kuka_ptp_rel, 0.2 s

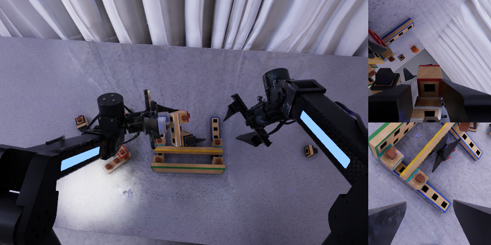R joints 4 118 89 -54 -28 54, 406 -136 119, 6 49 -87, 73 57 38, 64. L joints -9 120 59 33 60 64, 432 37 148, 31 -92 -25, 78 9 62, 31. Camera 150 -6 709, 42 3 -91, 2 -100 -2

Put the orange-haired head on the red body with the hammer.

R: PTP_REL {A1 0.63, A2 -1.89, A3 -2.39, A4 2.71, A5 7.77, A6 1.88}
R: GRIP(63.9)
L: PTP_REL {A1 -0.75, A2 -1.50, A3 1.54, A4 -7.71, A5 -1.43, A6 4.70}
L: GRIP(17.3)
